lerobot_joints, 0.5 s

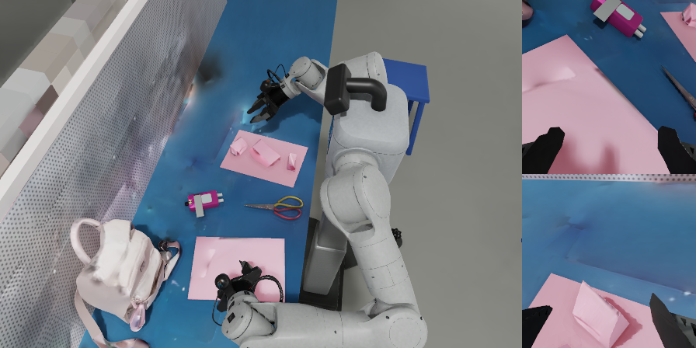R joints -119 -77 127 -128 1 52 58, 342 -300 154, 71 33 -62, 28 -94 -18, 66. L joints 134 -46 -130 -112 -28 45 -73, 266 296 160, 33 -70 -63, -58 -68 45, 61. Camera 119 661 1174, 11 -57 -82, -98 -19 0
{"right_j1.pos": -119.0, "right_j2.pos": -76.6, "right_j3.pos": 127.4, "right_j4.pos": -128.4, "right_j5.pos": 1.0, "right_j6.pos": 52.4, "right_j7.pos": 57.5, "right_grip.pos": 80, "left_j1.pos": 133.9, "left_j2.pos": -46.0, "left_j3.pos": -130.3, "left_j4.pos": -112.0, "left_j5.pos": -28.0, "left_j6.pos": 44.8, "left_j7.pos": -73.3, "left_grip.pos": 75}

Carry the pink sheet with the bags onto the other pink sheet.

{"right_j1.pos": -119.3, "right_j2.pos": -75.8, "right_j3.pos": 127.9, "right_j4.pos": -127.1, "right_j5.pos": 1.5, "right_j6.pos": 53.3, "right_j7.pos": 58.7, "right_grip.pos": 69, "left_j1.pos": 132.1, "left_j2.pos": -37.3, "left_j3.pos": -122.0, "left_j4.pos": -110.0, "left_j5.pos": -36.3, "left_j6.pos": 45.9, "left_j7.pos": -69.3, "left_grip.pos": 74}
